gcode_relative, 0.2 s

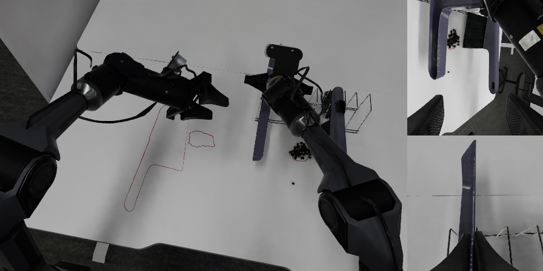R 578 -90 154, 73 -2 -68, -3 -100 -1, 3. L 406 47 238, 16 -84 -52, 7 -51 86, 55. Camera 13 -5 822, 48 9 -87, 19 -98 0

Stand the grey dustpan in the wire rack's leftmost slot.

T1 G91 G1 X-0.7 Y-0.1 Z-15.2 A0.0 B0.0 C0.0 S0.0
T2 G91 G1 X0.0 Y0.0 Z0.0 A0.0 B0.0 C0.0 S55.7
